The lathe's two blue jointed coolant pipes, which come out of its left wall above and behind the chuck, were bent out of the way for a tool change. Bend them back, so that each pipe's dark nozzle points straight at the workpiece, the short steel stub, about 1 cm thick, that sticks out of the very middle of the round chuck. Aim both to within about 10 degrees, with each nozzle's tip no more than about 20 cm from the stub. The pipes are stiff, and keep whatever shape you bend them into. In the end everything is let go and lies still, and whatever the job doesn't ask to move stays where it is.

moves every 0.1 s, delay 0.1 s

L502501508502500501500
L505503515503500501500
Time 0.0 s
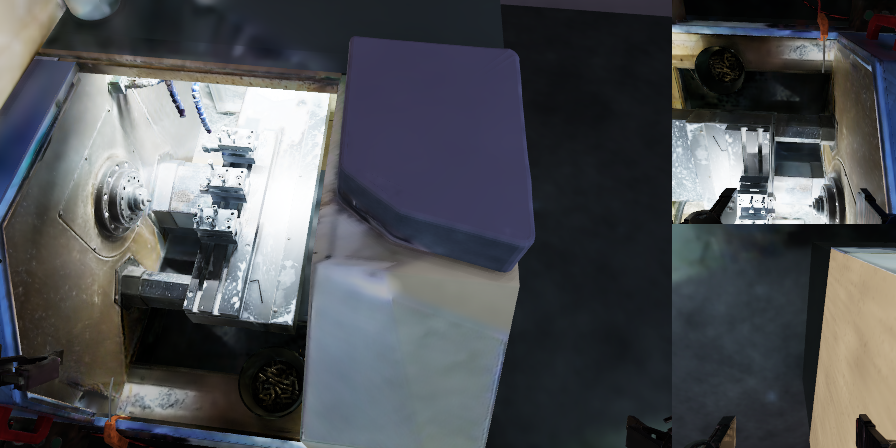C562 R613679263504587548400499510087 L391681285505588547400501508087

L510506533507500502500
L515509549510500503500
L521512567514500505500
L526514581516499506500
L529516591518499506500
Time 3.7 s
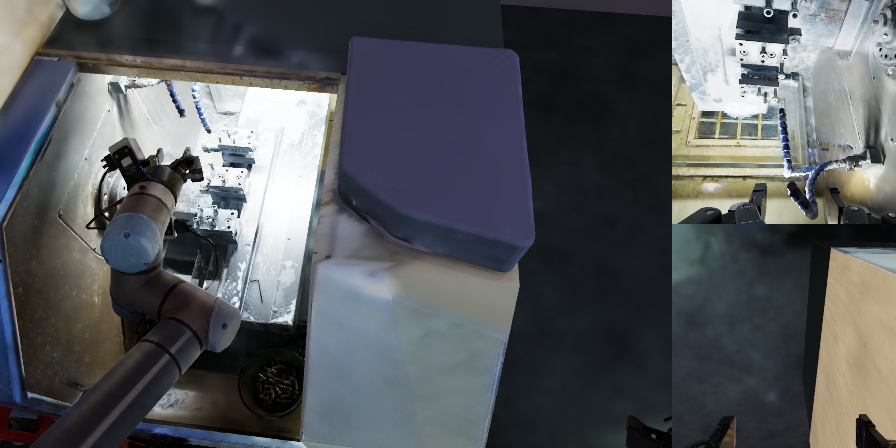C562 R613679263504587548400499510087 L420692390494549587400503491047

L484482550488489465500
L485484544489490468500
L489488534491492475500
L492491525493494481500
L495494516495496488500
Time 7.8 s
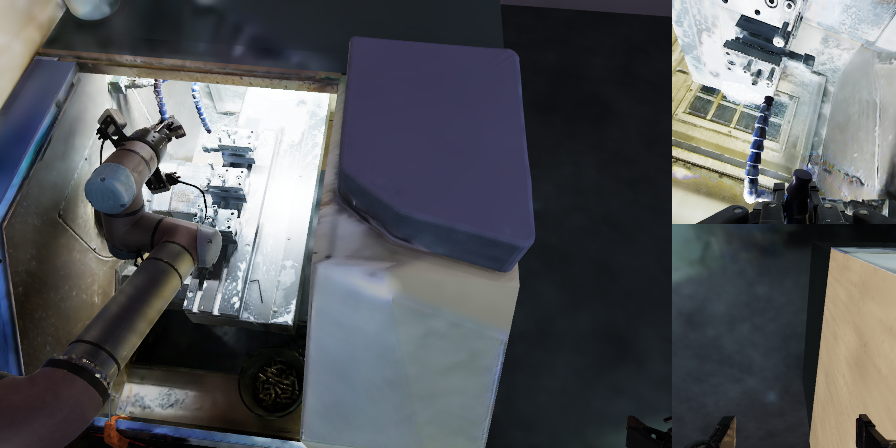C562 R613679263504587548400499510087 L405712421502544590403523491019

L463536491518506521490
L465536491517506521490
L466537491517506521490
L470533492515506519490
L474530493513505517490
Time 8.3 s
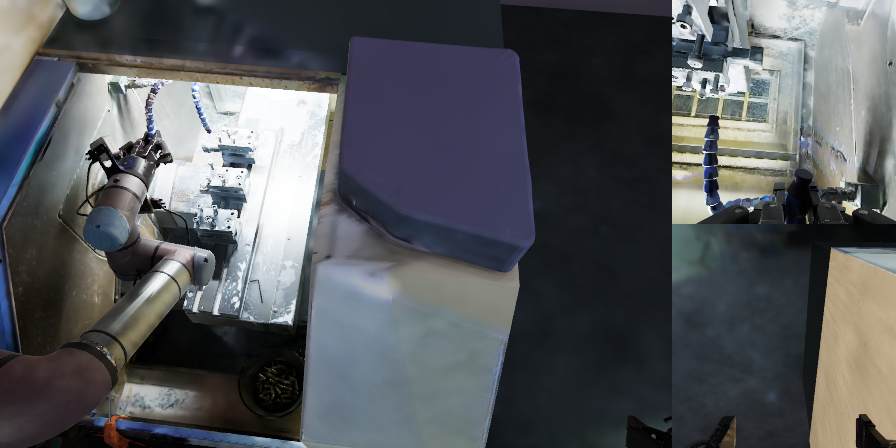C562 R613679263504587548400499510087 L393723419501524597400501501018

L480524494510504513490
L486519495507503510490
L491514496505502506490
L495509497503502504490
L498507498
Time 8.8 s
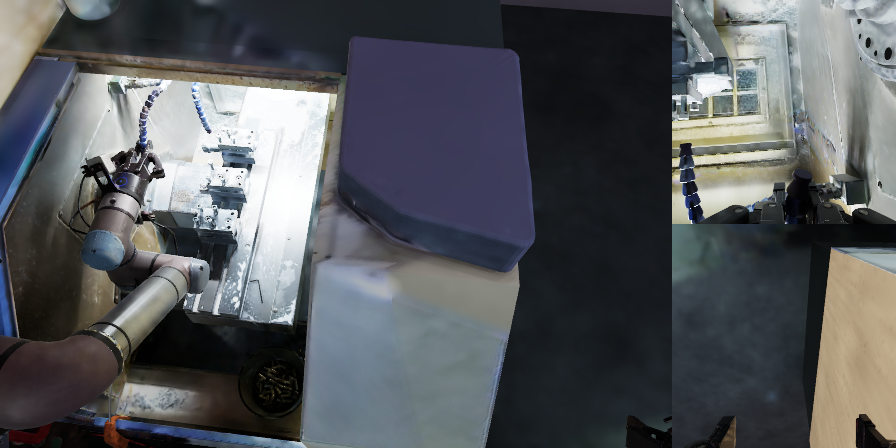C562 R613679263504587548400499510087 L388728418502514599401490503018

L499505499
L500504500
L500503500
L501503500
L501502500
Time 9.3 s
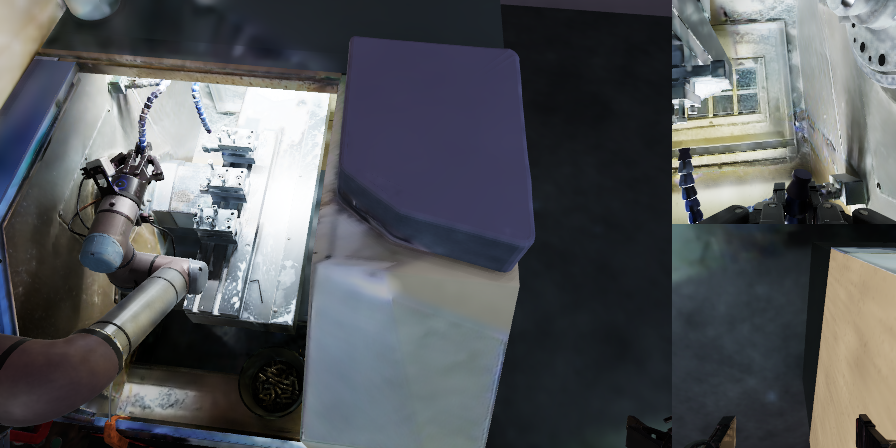C562 R613679263504587548400499510087 L387729418503513599401489504018

L501502499
L501502499
L501502499
L501502499
L501502499
L501502500
L501502500
L501502500
L501502500500499498490
L502502500500499497490
L503502500500498495490
L503502501501498493490
L503501501501498494490
L502501501501498494490
L502501501501499496490
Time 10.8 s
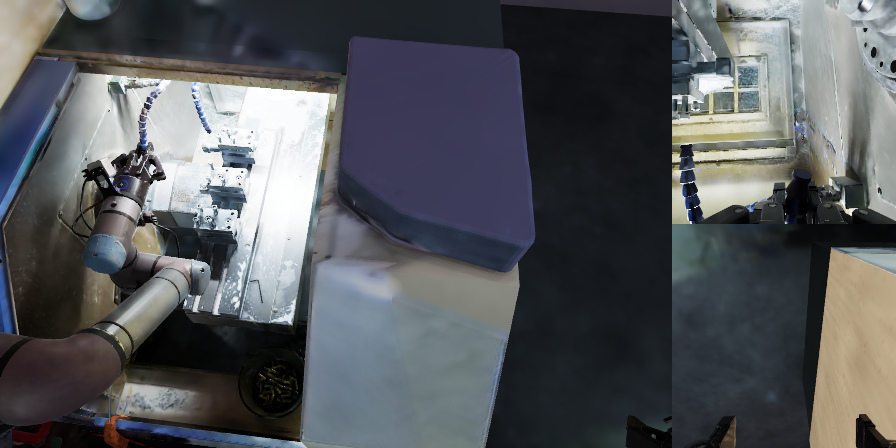C562 R613679263504587548400499510087 L388729418502513599400494503018

hold
hold
hold
hold
hold
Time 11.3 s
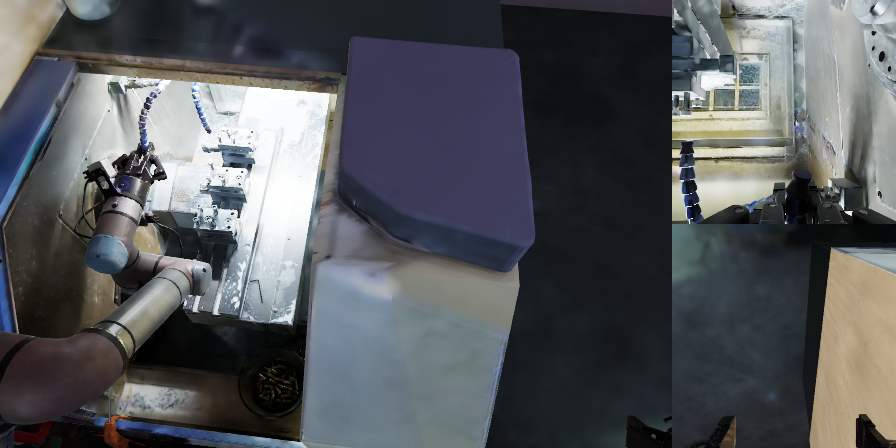C562 R613679263504587548400499510087 L388730418502512599400497502018

hold
L500499499500500500530
L500499499500500500530
L500499499500500500530
L500499498500500500530
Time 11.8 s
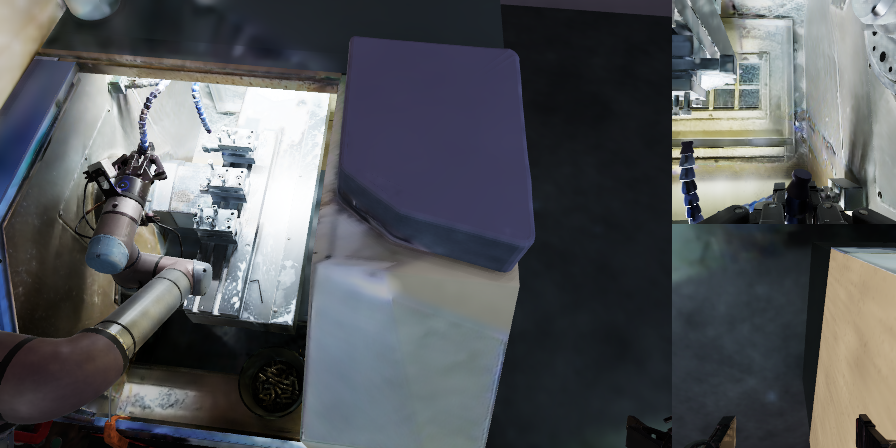C562 R613679263504587548400499510087 L389730418502512599400497502026

L500499493500500500522
L500497488500500500507
L502495474497498499500
L503493463494497498500
L519491459489494496500
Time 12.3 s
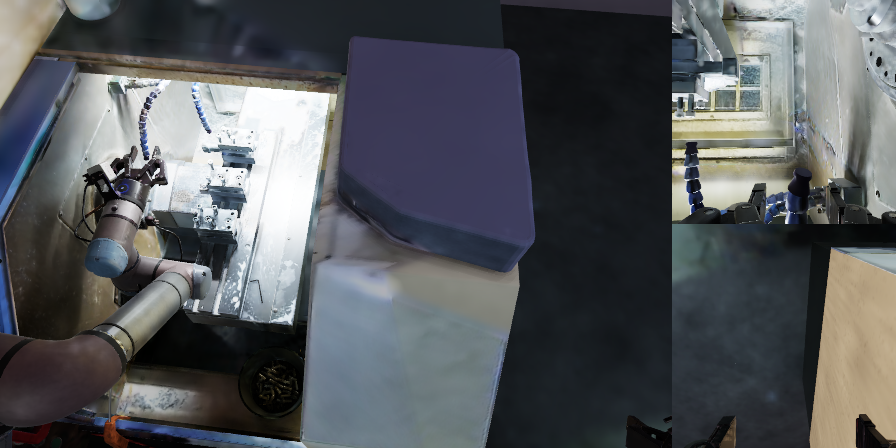C562 R613679263504587548400499510087 L389730415501513599400497502048

L534489459485492495500
L550491486482490493500
L561493512480488492500
L566496536479488492500
L567496552479487492500
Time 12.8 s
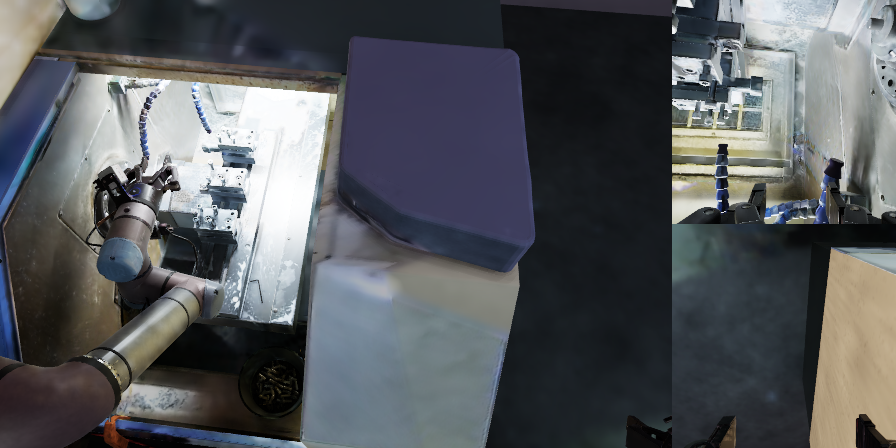C562 R613679263504587548400499510087 L401728409493531595400503492048

L562496552481489493500
L557497547483490494500
L545499535486492495500
L535498525490494497500
L523499515493496498500
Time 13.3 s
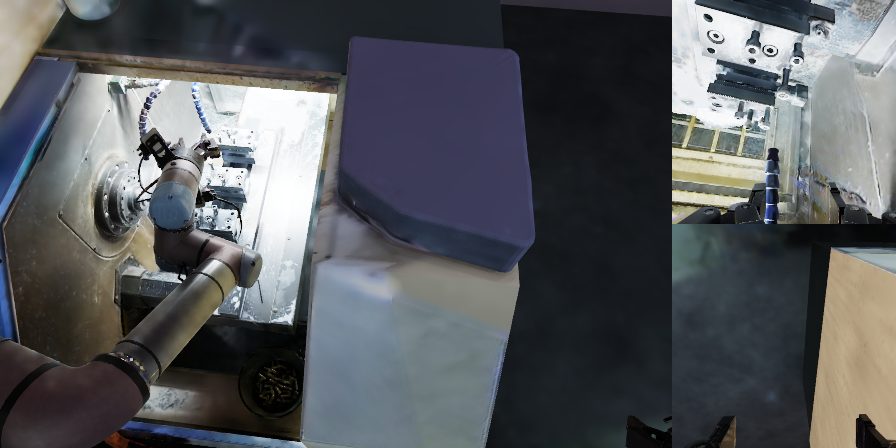C562 R613679263504587548400499510087 L419726422487548586402507481048

L514500508496498499500
L507501504
L503501502
L501501502
hold
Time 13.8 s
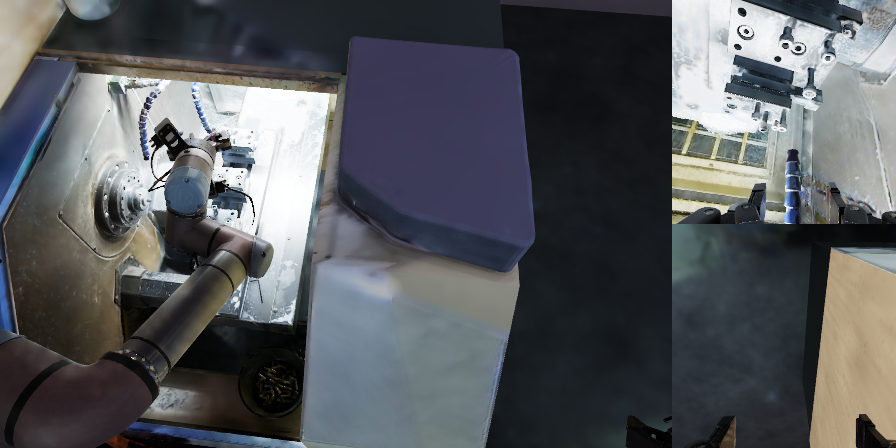C562 R613679263504587548400499510087 L422726424486551585402507479048

hold
hold
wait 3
L499503505
L498506510
L495514522
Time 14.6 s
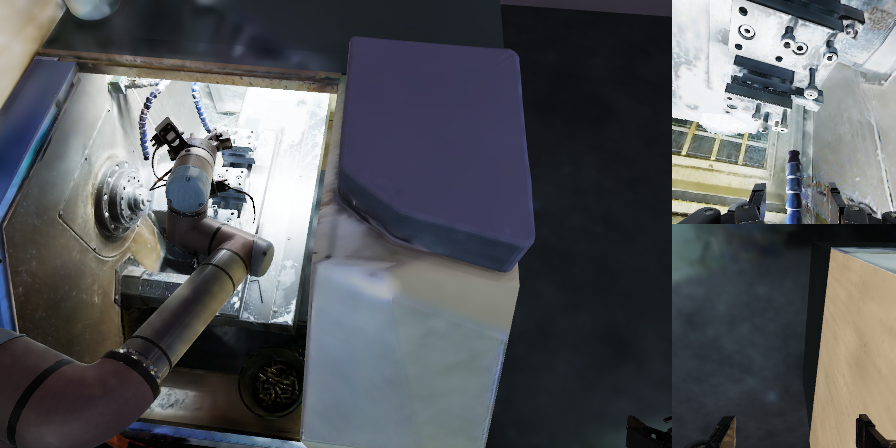C562 R613679263504587548400499510087 L423726425485552584402507479048

L493521533
L492524538
L491525540
L492523536
L493521532
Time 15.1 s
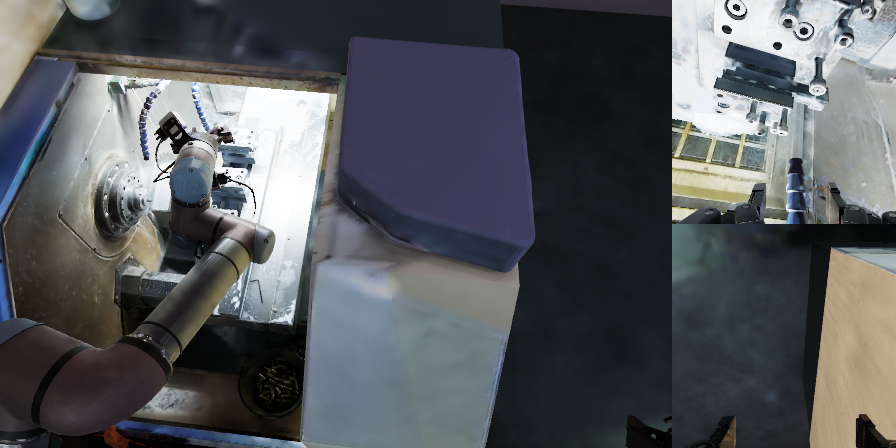C562 R613679263504587548400499510087 L421733435485551584403507479048

L494516525499500500460
L496512519499500500460
L497508512499500500460
L498505507
L499502504500500500465
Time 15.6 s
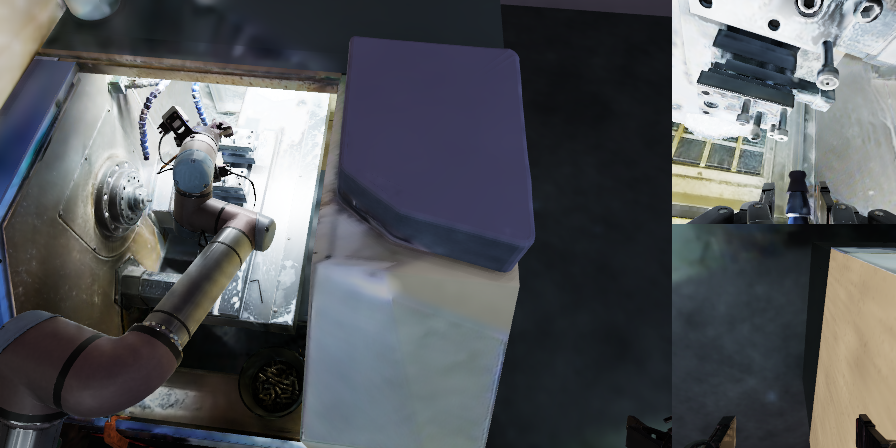C562 R613679263504587548400499510087 L420737441485552584403507479027

L500501502500500500481
L500501501500500500483
L500500500500500500483
L500500500500500500483
hold
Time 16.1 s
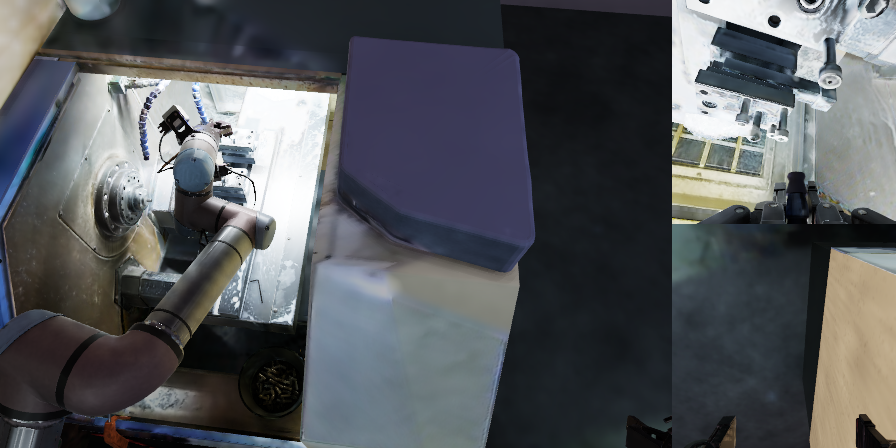C562 R613679263504587548400499510087 L420737442485552584403507479017

L498500497498501502490
L496500495496501504490
L492500489491503509490
L488498484486504514490
L484497480482505518490
L482495477479506521490
L479495475478506523490
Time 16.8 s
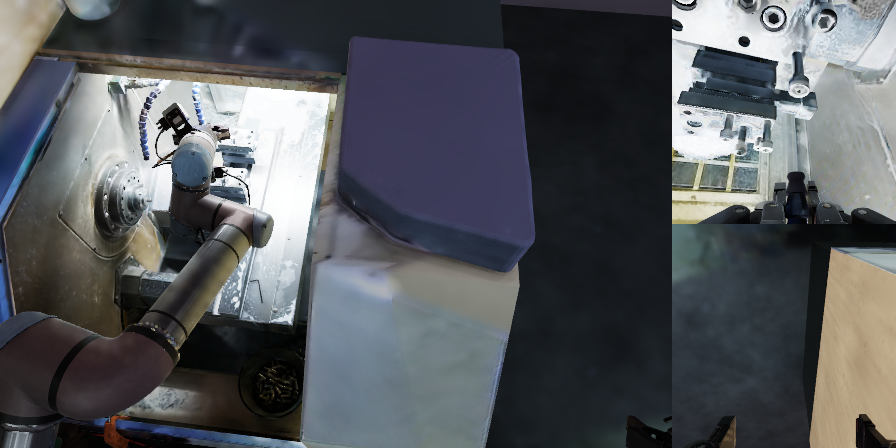C562 R613679263504587548400499510087 L417738438481560578402492483017

L478494474477506524490
L478493473477506524490
L478491473477507524490
L479491473477507524490
L480492474477507524490
